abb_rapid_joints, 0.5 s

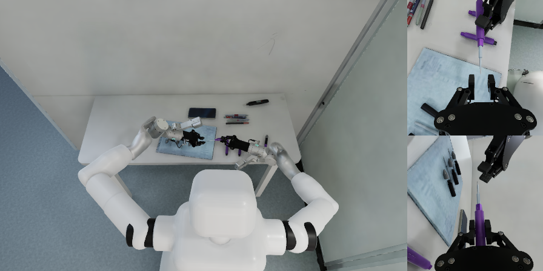R joints 42 40 -60 -73 -38 -41 -11, 513 -47 107, 38 92 -8, 13 3 99, 14. L joints -77 49 89 -86 -56 21 -43, 495 62 123, 18 -76 -63, -97 -23 0, 19. Camera -152 49 1179, 54 0 -84, 2 -100 1
T_ROB_R: MoveAbsJ [42.2,40.1,-60.4,-72.7,-37.9,-41.0,-11.3], vmax, fine, tool0;
T_ROB_R: g_MoveTo 13.9;
T_ROB_L: MoveAbsJ [-77.2,49.0,89.1,-85.9,-56.0,21.0,-43.1], vmax, fine, tool0;
T_ROB_L: g_MoveTo 18.8;

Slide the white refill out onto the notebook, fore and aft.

T_ROB_R: g_MoveTo 0.0;
T_ROB_L: MoveAbsJ [-77.0,40.9,89.6,-81.6,-55.8,22.6,-40.4], vmax, fine, tool0;
T_ROB_L: g_MoveTo 17.9;
